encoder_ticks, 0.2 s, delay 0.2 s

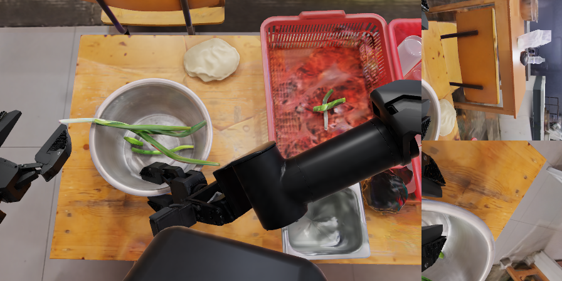R joints 90 -157 -64 -131 -50 35 -21, 271 162 81, 21 74 -63, 83 21 52, 36. L joints 22 10 52 -161 33 64 -37, 371 323 262, 92 -28 -28, -29 -96 2, 82. Camera 142 6 852, 29 2 -96, 1 -100 -2
3075,256,1323,560,1475,2449,1810,36,2302,2165,2636,221,2425,2780,1630,82

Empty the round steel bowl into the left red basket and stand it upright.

3076,256,1323,561,1475,2447,1812,35,2302,2165,2636,221,2425,2780,1630,82
